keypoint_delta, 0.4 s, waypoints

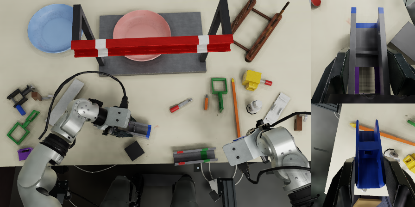R 251 696 104, 6 99 15, -38 -12 92, 31. L -71 788 155, 74 66 -17, -21 -2 -98, 38. Camera 830, 0 96 28, 100 0 0

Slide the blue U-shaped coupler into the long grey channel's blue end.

R479518514351468513387474459 L503496493512496539496494465
